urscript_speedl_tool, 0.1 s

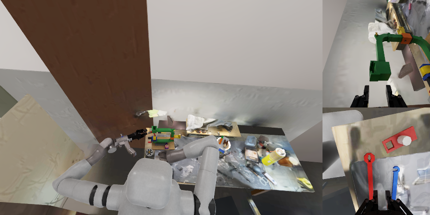R 19 1149 348, 0 100 8, 19 -8 98, 14. L -99 942 563, 89 10 45, -4 99 -13, 32. Camera 1193, 2 76 65, 100 -2 0

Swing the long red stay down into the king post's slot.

speedl(in_tool([0.004, -0.034, 0.001, 0.06, -0.01, -0.08]), a=5) # right
rq_move(205) # right
speedl(in_tool([0.000, 0.000, 0.000, 0.00, 0.00, 0.00]), a=5) # left
rq_move(141) # left
